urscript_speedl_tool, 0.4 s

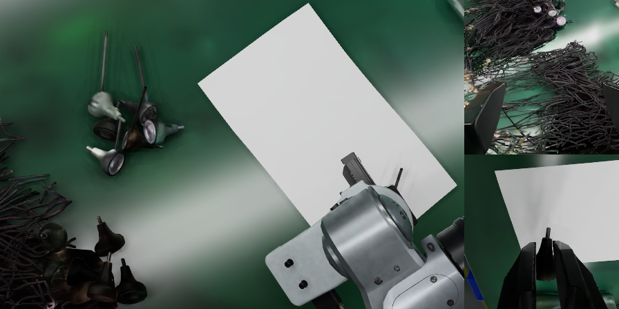R 139 666 40, 21 97 14, -53 0 85, 12. L -337 526 -34, 4 57 82, 100 -2 -4, 82. Camera 717, 2 99 14, 100 -2 0

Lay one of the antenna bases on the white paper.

speedl(in_tool([0.008, 0.001, 0.034, 0.00, 0.00, -0.01]), a=5) # right
rq_move(255) # right
speedl(in_tool([0.000, 0.000, 0.000, 0.00, 0.00, 0.00]), a=5) # left
rq_move(0) # left
